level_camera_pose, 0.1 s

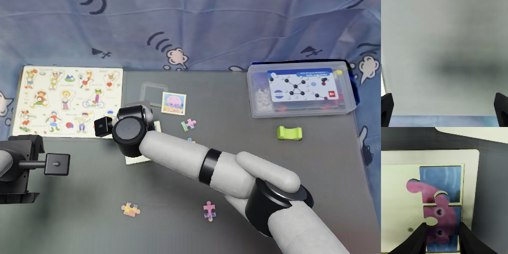R -121 723 205, -1 100 1, -18 -1 98, 27. L -337 606 74, 0 100 0, 3 0 -100, 89. Camera 743, 1 96 29, 100 -1 0
R470681301499600501482499598027 L416651269500600500503500400089

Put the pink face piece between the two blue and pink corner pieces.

R469681301499600501482499598024
